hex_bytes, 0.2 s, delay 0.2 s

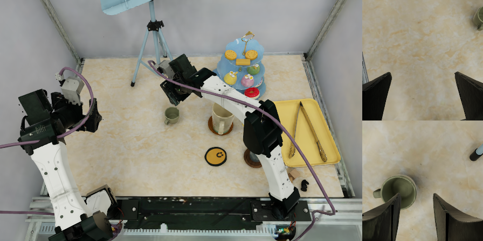R -56 830 580, -47 77 42, 67 1 74, 42. L -329 678 412, 22 59 78, 96 0 -27, 87. Camera 950, -3 87 49, 100 4 0

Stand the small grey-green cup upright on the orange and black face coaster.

7CD80383680080580685680080080080080080005B
